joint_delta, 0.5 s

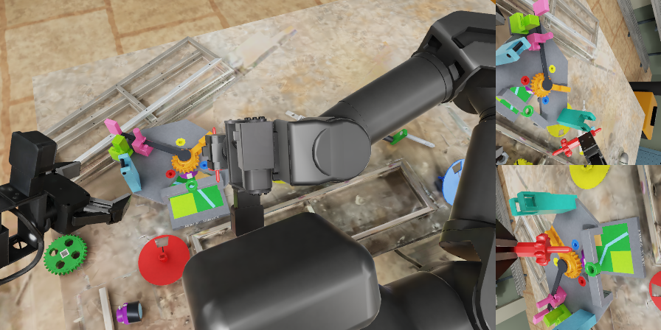R joints -113 -42 102 -144 30 26 81, 390 -37 313, 66 10 -74, 9 97 21, 7. L joints 27 90 46 -141 99 45 -2, 376 160 327, 50 -65 -57, -80 -61 -1, 106. Camera 12 44 877, 48 -18 -86, -35 -94 0

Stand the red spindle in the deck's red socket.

R504587628512795555502493 L500500500500500500500501
